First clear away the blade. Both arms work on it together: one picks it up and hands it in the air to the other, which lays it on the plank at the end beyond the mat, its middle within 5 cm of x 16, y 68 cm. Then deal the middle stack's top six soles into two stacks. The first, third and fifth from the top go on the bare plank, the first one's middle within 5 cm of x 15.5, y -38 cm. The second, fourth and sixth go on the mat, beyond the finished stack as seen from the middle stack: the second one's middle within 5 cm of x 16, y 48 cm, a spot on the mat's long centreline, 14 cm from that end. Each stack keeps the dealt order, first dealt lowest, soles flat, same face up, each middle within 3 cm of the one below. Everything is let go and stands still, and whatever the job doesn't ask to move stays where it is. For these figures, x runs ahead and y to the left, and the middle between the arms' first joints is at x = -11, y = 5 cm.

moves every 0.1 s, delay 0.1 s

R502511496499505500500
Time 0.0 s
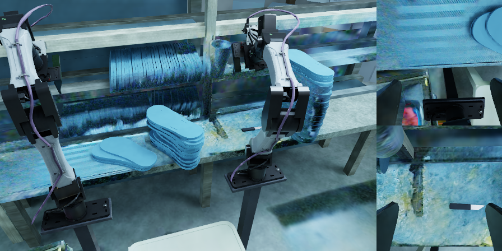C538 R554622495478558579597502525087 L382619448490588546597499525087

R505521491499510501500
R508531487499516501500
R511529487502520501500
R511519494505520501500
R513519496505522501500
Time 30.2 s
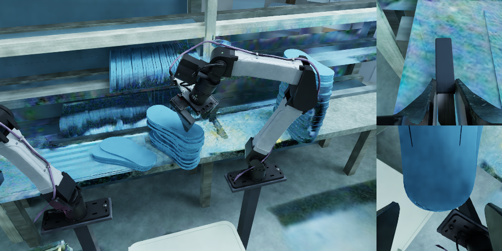C538 R504643439464588532565499576085 L320689425465524590593502536017

L501509499502503496490
L503508499502503497490
L503507499502503497490
L504507500502503496490
L504507500502503496490
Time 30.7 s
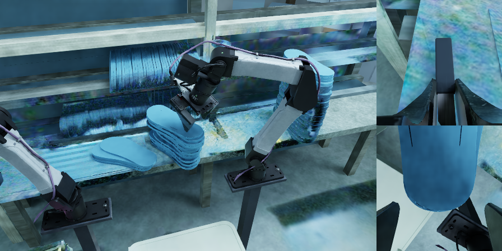C538 R504643439464588532565499576085 L319690425464523590593503536017

L504507500502503496490
L504506499502503496490
L503504500501502497490
L503503500501502497490
L504503501
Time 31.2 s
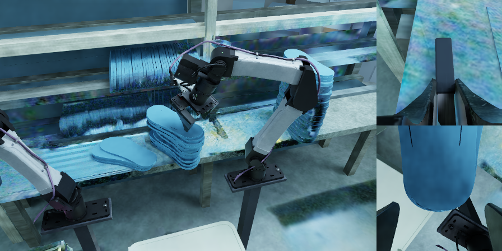C538 R504643439464588532565499576085 L319691425467522592594501534017

L503504500
L502503500
L501502499
hold
hold
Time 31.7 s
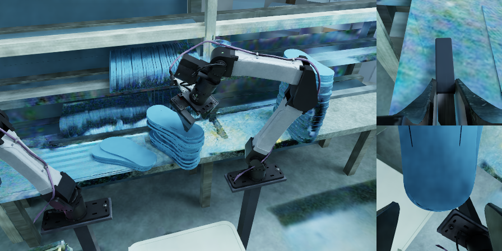C538 R504643439464588532565499576085 L321692425468523592594498533017

hold
R502504497498500499500 L499499500500499501520
R504509495496500496500 L499498500500499500520
R508517490493500492500 L499495499500499500526
R512525486490500489500 L499491498500499500510
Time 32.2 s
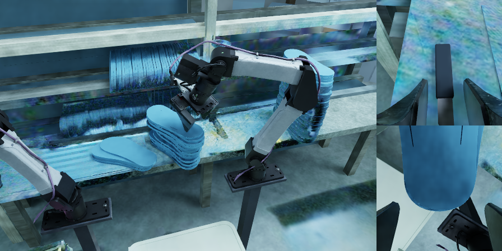C538 R504643438464588531565500576085 L321692425469523592594498533037

R511531489491500488500 L502483497499499500511
R510536494493500488500 L504475497499499500506
R504532500495500490500 L505470497497499501540
R496523505497500493500 L506471498495500501538
R488516510498500496500 L507477498493500499522
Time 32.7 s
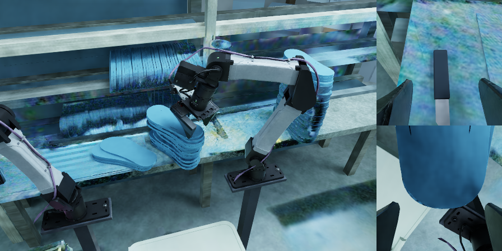C538 R505649437470592525566501575085 L322685425469524592595498532085

R485514511498499496500 L507482498491500498500
R488511508498498497500 L507484498490500497500
R491507504499498499500 L508484499489500497500
R493503501 L509485498489500497500
R495503501 L510486499489501497500
